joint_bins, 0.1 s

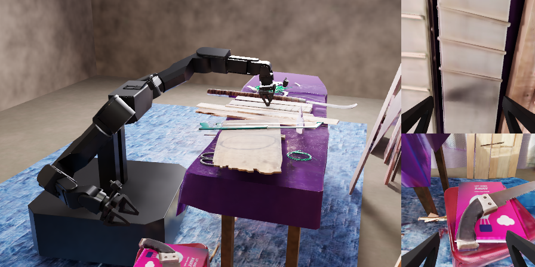R joints -137 165 114 -111 -53 43 33, 260 -502 -143, 93 -7 -37, -8 -100 1, 74. L joints 112 -45 -117 62 108 8 -80, 683 392 42, 15 0 -99, -9 -100 -1, 79. Torso joints 340. Base. Camera 739 -1790 661, -17 92 -34, 98 18 0

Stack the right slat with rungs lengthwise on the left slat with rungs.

128 128 128 128 128 128 128 190 127 128 128 128 128 128 129 202 128 128 128 128
